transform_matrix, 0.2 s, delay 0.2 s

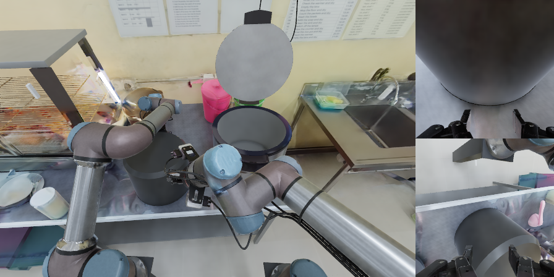R 248 100 341, 31 44 -84, -6 89 45, 54. L 642 304 63, -58 -10 -81, -19 98 1, 60. Camera -85 -9 916, 69 3 -72, 4 -100 0
right matrix: -0.948 -0.061 0.312 0.248 0.088 0.893 0.442 0.100 -0.305 0.446 -0.841 0.341; gripper: 0.054
left matrix: -0.789 -0.191 -0.583 0.642 -0.161 0.981 -0.104 0.304 0.592 0.012 -0.806 0.063; gripper: 0.060

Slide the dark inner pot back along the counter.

right matrix: -0.948 -0.061 0.312 0.248 0.088 0.893 0.442 0.100 -0.305 0.447 -0.841 0.341; gripper: 0.055
left matrix: -0.783 -0.189 -0.593 0.641 -0.165 0.982 -0.095 0.304 0.600 0.023 -0.800 0.061
